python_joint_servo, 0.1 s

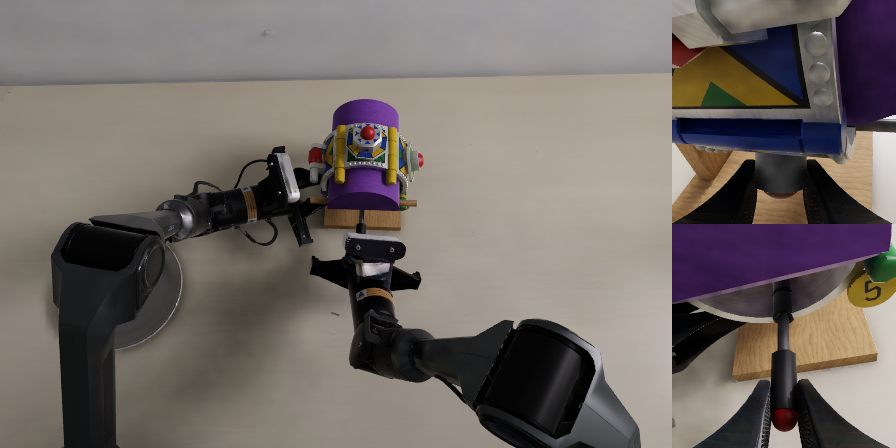R joints 52 120 -53 72 -46 -13, 354 -15 69, 86 9 -50, -5 -96 -26, 15. L joints -11 139 -74 70 -62 -17, 455 32 65, 35 -90 -26, -93 -29 -24, 26. Camera 10 -1 872, 43 3 -90, 1 -100 -3
right.servo_j([0.900, 2.096, -0.920, 1.249, -0.801, -0.233])
right.gripper.move(0.015)
left.servo_j([-0.192, 2.418, -1.297, 1.226, -1.074, -0.295])
left.gripper.move(0.026)

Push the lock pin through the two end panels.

right.servo_j([0.886, 2.102, -0.924, 1.251, -0.795, -0.240])
right.gripper.move(0.000)
left.servo_j([-0.188, 2.415, -1.303, 1.235, -1.073, -0.303])
left.gripper.move(0.016)
